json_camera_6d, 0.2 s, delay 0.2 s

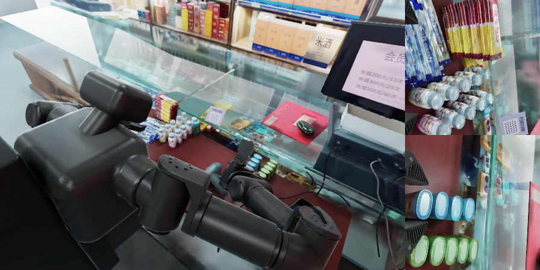R 192 149 1031, 35 6 94, 86 38 -34, 49. L -293 -60 1196, 66 13 75, 60 52 -61, 108. Camera 866, 0 -75 -67
{"right": {"position": [0.192, 0.149, 1.031], "rotation": [0.374, -0.924, -0.081, 0.860, 0.378, -0.343], "gripper": 0.049}, "left": {"position": [-0.293, -0.060, 1.196], "rotation": [0.465, -0.844, -0.267, 0.596, 0.521, -0.611], "gripper": 0.108}}

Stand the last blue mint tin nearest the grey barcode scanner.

{"right": {"position": [0.189, 0.138, 1.016], "rotation": [0.376, -0.923, -0.080, 0.859, 0.379, -0.343], "gripper": 0.049}, "left": {"position": [-0.293, -0.060, 1.196], "rotation": [0.465, -0.844, -0.267, 0.596, 0.521, -0.611], "gripper": 0.108}}
